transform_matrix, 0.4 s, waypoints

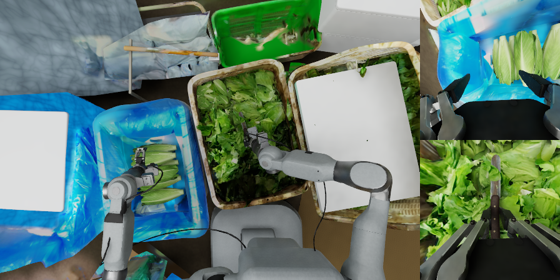R 501 88 337, 34 22 -91, 30 -95 -12, 21. L 388 538 521, 32 2 -95, -95 -5 -32, 99. Camera 440 194 1684, 2 6 -100, 0 -100 -6
right matrix: 0.892 0.298 0.339 0.501 0.232 -0.947 0.224 0.088 0.388 -0.121 -0.914 0.337; gripper: 0.021
left matrix: 0.059 -0.945 0.321 0.388 -0.998 -0.055 0.022 0.538 -0.003 -0.321 -0.947 0.521; gripper: 0.099

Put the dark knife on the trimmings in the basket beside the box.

right matrix: 0.892 0.298 0.340 0.500 0.231 -0.947 0.224 0.088 0.388 -0.121 -0.913 0.324; gripper: 0.000
left gripper: 0.100
